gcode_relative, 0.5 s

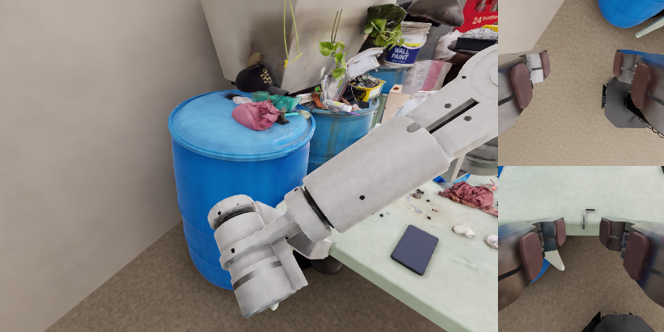R 506 -193 22, 49 -49 -72, -71 -71 0, 60. L 267 511 272, 30 -2 -96, 0 -100 2, 102. Base. Camera 56 -1 578, 83 0 -56, 0 -100 0

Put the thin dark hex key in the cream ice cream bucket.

T1 G91 G1 X2.2 Y-2.1 Z-3.3 A0.0 B0.0 C0.1 S46.5
